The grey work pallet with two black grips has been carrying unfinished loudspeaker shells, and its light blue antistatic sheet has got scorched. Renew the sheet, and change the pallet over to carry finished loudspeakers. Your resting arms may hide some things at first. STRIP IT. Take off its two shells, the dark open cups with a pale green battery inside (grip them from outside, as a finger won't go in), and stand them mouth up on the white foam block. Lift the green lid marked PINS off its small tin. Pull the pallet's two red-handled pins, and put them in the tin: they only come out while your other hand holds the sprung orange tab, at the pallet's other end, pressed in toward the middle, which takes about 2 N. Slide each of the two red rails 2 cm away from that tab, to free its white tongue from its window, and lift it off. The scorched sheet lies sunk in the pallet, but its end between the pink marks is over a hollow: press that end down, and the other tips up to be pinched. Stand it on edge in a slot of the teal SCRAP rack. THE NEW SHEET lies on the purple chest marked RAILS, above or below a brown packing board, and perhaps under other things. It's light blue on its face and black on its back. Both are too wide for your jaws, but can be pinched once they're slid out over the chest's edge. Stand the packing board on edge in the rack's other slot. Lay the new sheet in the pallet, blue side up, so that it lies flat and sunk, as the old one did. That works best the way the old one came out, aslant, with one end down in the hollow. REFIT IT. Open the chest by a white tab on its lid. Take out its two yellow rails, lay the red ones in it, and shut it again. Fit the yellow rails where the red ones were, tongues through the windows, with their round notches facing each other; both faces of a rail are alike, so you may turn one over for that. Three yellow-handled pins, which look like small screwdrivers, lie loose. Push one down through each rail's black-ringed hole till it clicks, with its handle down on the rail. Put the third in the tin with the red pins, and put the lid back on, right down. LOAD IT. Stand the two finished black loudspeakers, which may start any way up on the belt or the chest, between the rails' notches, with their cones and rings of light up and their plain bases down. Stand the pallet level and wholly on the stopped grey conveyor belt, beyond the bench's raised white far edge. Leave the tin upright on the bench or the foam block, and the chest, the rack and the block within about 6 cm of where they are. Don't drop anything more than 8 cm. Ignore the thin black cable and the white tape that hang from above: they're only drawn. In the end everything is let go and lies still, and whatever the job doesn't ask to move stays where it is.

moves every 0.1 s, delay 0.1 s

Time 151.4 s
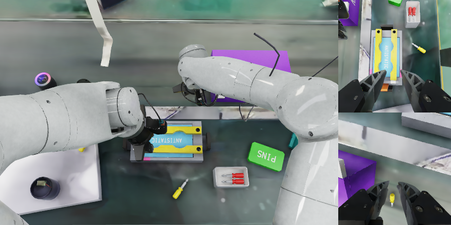C567 R522706360509597523403514479024e562604293 L486683302526597500499500400033e436559262

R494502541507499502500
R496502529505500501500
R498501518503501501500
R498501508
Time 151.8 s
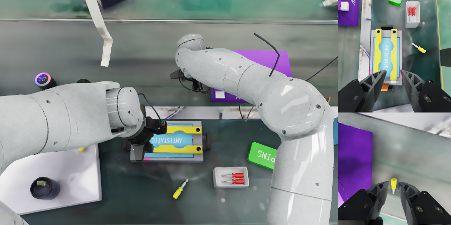C567 R519706374507595531403514480024e557609296 L486683302526597500499500400033e436559262

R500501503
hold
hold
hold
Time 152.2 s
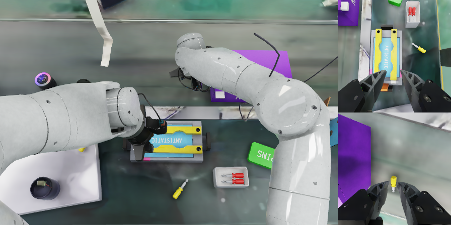C567 R519706375507594532403514480024e556610296 L486683302526597500499500400033e436559262

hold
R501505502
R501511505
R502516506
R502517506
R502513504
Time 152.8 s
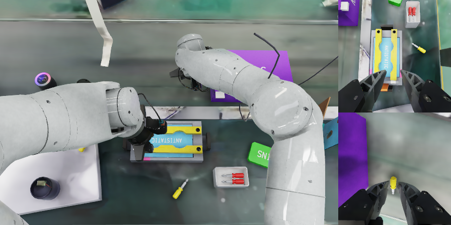C567 R519710377506594532403513480024e554613296 L486683302526597500499500400033e436559262

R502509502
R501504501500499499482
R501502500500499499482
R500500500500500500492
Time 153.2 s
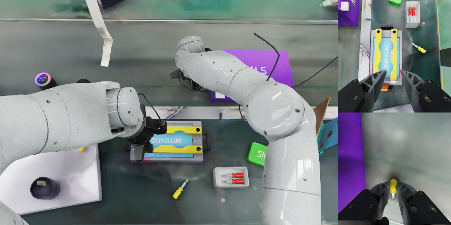C567 R519713378507594532403514479015e553616297 L486683302526597500499500400033e436559262

R501500500500500500492
R501500500500500500492
hold
hold
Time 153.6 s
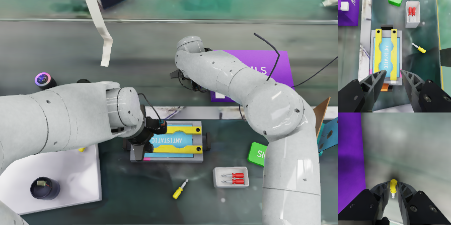C567 R519713378507594532403514479015e553615297 L486683302526597500499500400033e436559262

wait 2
R501493500
R501486500
R500473490495505503490
R499465480490509506490
R498460468483515511490
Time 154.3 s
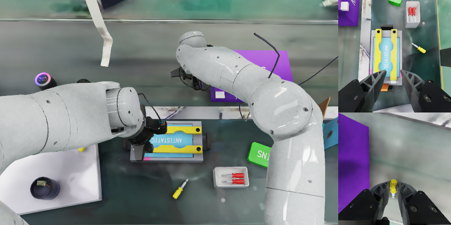C567 R520707374506597526402510483015e555611296 L486683302526597500499500400033e436559262

R498461456477520514490
R499461453476521515490
R500462452476521515490
R503466451476521514490e532492488
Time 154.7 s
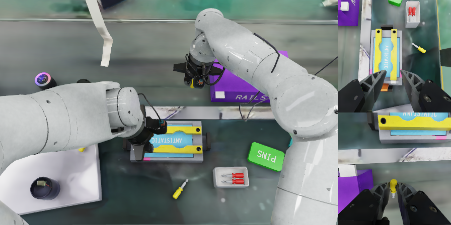C567 R519693354488599491401489512015e562604293 L486683302526597500499500400033e436559262

R503471450476521514490e538499486
R499478446475522516490
R500483443474522516490
R502490441474521515490
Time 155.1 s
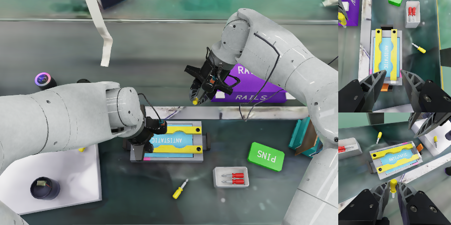C567 R519682332461585464415481548015e577602287 L486683302526597500499500400033e436559262

R503496439474521515490
R503499438474521515490
R502500439475521515490
R503509462479517512490
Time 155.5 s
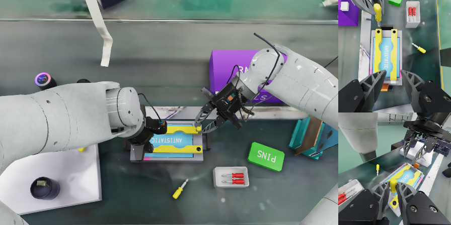C567 R520680308433557454438490578015e594607276 L486683302526597500499500400033e436559262

R505518485483513510490
R504520498491507505490
R503518499497502501490
R500508500
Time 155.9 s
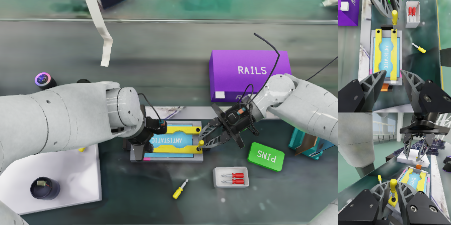C567 R521685302420540455451500587015e601614271 L486683302526597500499500400033e436559262

R500503500
hold
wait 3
R499503500
R498507500
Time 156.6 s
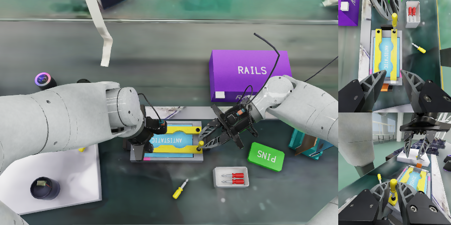C567 R521687302420540455451500587015e600615272 L486683302526597500499500400033e436559262

R498509501
R499510501
R499510501
R499509501
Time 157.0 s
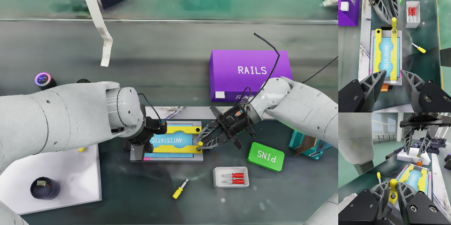C567 R521690302420541455451500587015e599616273 L486683302526597500499500400033e436559262

R499505501
R499505500
R499507500
R499507500
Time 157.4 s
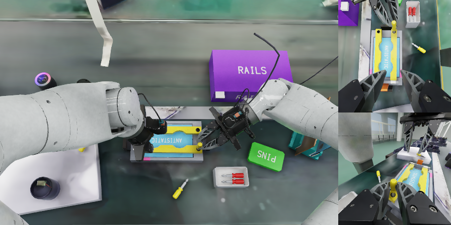C567 R521693302420541455451500587015e598617274 L486683302526597500499500400033e436559262

R499507500
R499505500
R499505500
R499505500
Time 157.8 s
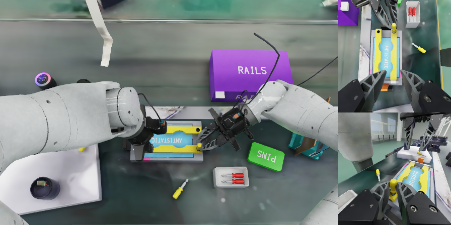C567 R521695302420541455451500587015e598618275 L486683302526597500499500400033e436559262

R499505500
R500506500
R500506500
R500506500
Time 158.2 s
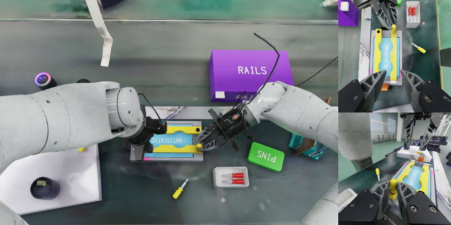C567 R521696302420540455451500587015e597619276 L486683302526597500499500400033e436559262

R500504500
R501504500
R501505501
R502506501
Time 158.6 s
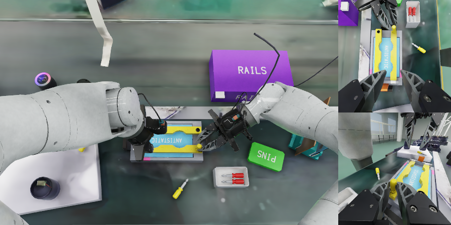C567 R521697302420540455451499587015e597620276 L486683302526597500499500400033e436559262

R500500500500500500490
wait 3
R500499500
R500497500
R500500500
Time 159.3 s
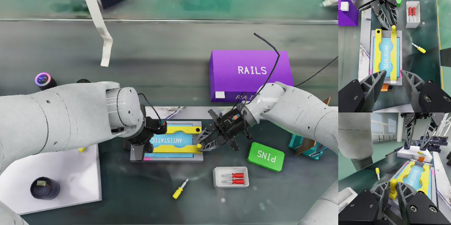C567 R521697302420540455450499587015e597620276 L486683302526597500499500400033e436559262

R500500500
hold
hold
R500500500500500500514 L492502500500495500500
R500500500500500500514 L484503500500491500500
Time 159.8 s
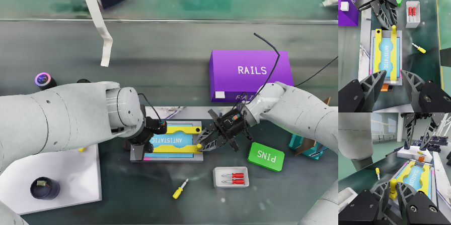C567 R521697302420540455451499587016e597620276 L485683302526596500501500400033e435559261

R508496504500500500511 L465507500500481499500
R516492509 L450510501501472499500
R521489513 L437514499501466499500
R520489513 L433514498501463498500
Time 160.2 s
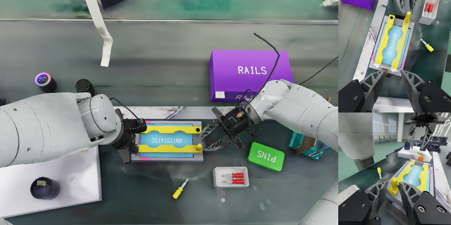C567 R525695304420540454450500587027e597620276 L470686303526596510531502405033e427559257

R512494509 L431514497500462497500
R504498504 L431514498501462497500
L436514499501464498500
L441513498500467498500
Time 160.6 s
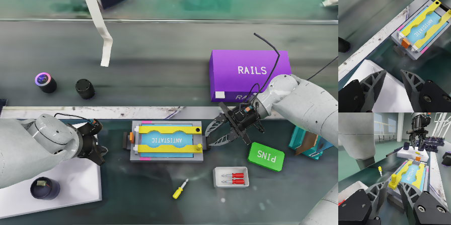C567 R529693307420540455451499587027e598619275 L443692303521595525575501434033e416560250

L458509498500477499500
L472505499500485500500
L488502501501493500500
L495500501
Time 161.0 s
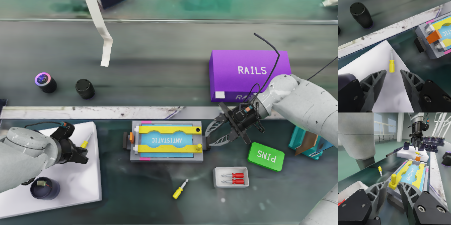C567 R529693307420540455451499587027e598619275 L428695301514594530591500458033e411562247

hold
hold
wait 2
L501506502
L502512504
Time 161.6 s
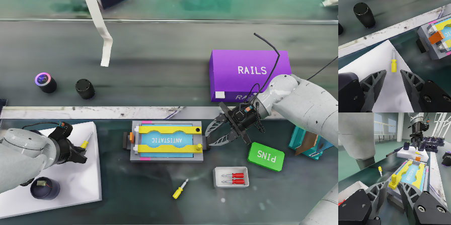C567 R529693307420540455451499587027e598619275 L428695302513594531592500460033e410562248

L503517506
L503518507
L503514505
L502508503
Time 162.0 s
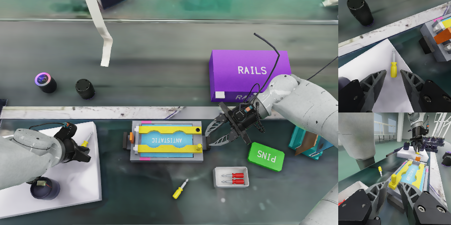C567 R529693307420540455451499587027e598619275 L428701304513594531592500460033e408566254

L501503502500499500474
L500501502500499500474
L500500501500500500486
L500500501500500500493
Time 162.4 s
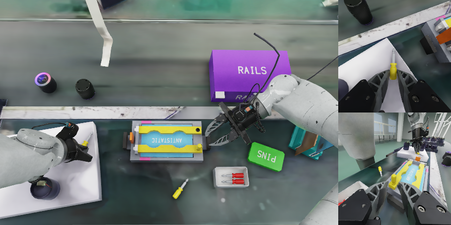C567 R529693307420540455451499587027e598619275 L429703304513594531592500460014e408567255

L500500501500500500493
L500500501500500500493
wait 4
R502498500501503495500 L501492500
R505496501502505491500 L501484500
R511490501505510481500 L503474503498509502490
R515488501507515472500 L505469505496518504490
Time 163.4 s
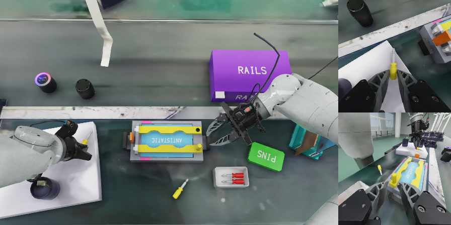C567 R531693307423550461456503590027e601615271 L430699304514595529591499458014e410565253

R516480501509518468500 L508468513496528506490
R517479501509519466500 L511470514494535508490
R516478501510517468500 L512471516494538509490
R515480501509515470500e504487481 L513471516495538510490
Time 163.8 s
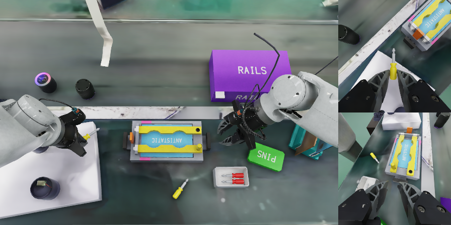C567 R539688307449585486485507599027e608603255 L434687307515598513565500424014e419559250

R510486501507511478500e501492492 L513472515497538511490
R504490501505506487500 L514472515498538511490
R503496500502502494500 L514472514499538512490
L514472515500538512490
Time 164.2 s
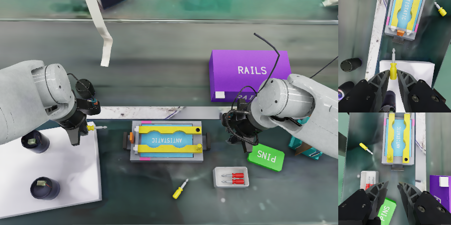C567 R543683307473596499501501600027e609599251 L438675312503600501514500401014e429556253

L517476512501538511490
L520479511503538511490
L526490506505538511490
L531500502507538510490
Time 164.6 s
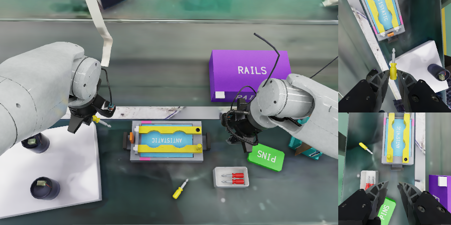C567 R543683308473596500500500600027e609598251 L445667317488599506460500408014e439554251

L534507498508539508490
L533508497508539507490
L532508497509538507490
L532509497509538507490
